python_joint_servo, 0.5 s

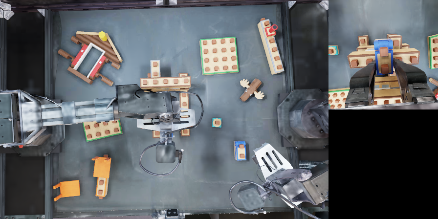R joints 30 -19 28 0 80 1, -127 -252 190, -1 0 -100, -87 -50 1, 57. L joints 5 20 -8 -13 78 96, -3 13 134, -21 0 -98, -1 100 0, 31. Camera -8 15 856, 7 1 -100, -3 -100 -1
right.servo_j([0.516, -0.340, 0.487, 0.003, 1.401, 0.016])
right.gripper.move(0.057)
left.servo_j([0.094, 0.355, -0.142, -0.223, 1.367, 1.677])
left.gripper.move(0.031)

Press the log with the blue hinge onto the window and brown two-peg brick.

right.servo_j([0.550, -0.340, 0.487, 0.002, 1.402, 0.013])
right.gripper.move(0.058)
left.servo_j([0.094, 0.355, -0.144, -0.222, 1.377, 1.678])
left.gripper.move(0.044)
